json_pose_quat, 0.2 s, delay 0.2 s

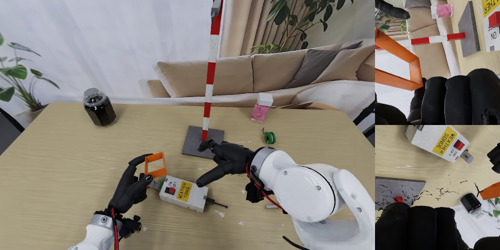R 382 -67 194, -13 82 -56, -95 6 30, 92, tips -33 -80 211, -17 -211 208, -4 -128 129, 4 -129 100, 23 -132 101. L 390 89 170, 36 -86 36, 89 20 -41, 78, tips -49 105 200, -31 209 197, -21 139 96, -6 135 87, 10 128 81. Camera 161 -12 621, 68 1 -74, 0 -100 -1
{"right": {"position": [0.382, -0.067, 0.194], "rotation": [0.233, -0.553, 0.690, 0.404], "gripper": 0.092, "thumb": [-0.033, -0.080, 0.211], "index": [-0.017, -0.211, 0.208], "middle": [-0.004, -0.128, 0.129], "ring": [0.004, -0.129, 0.100], "little": [0.023, -0.132, 0.101]}, "left": {"position": [0.390, 0.089, 0.170], "rotation": [0.566, 0.201, 0.527, -0.601], "gripper": 0.078, "thumb": [-0.049, 0.105, 0.200], "index": [-0.031, 0.209, 0.197], "middle": [-0.021, 0.139, 0.096], "ring": [-0.006, 0.135, 0.087], "little": [0.010, 0.128, 0.081]}}

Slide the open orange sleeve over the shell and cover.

{"right": {"position": [0.387, -0.068, 0.214], "rotation": [0.250, -0.540, 0.665, 0.452], "gripper": 0.094, "index": [-0.017, -0.210, 0.208]}, "left": {"position": [0.382, 0.034, 0.183], "rotation": [0.611, 0.135, 0.418, -0.659], "gripper": 0.034}}
